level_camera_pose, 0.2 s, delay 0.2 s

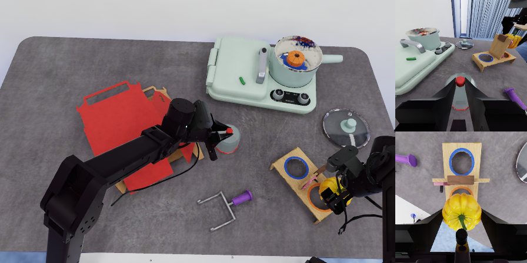R 388 735 222, -9 99 11, 83 1 56, 78. L 110 733 398, 89 40 24, 26 0 -97, 19. Camera 850, 3 88 48, 100 -3 0
R597684305491599511583501556078 L527683349589540524526500403019

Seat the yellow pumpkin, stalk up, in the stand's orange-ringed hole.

R597687306492599511583500556055 L527683349589540524526500403000
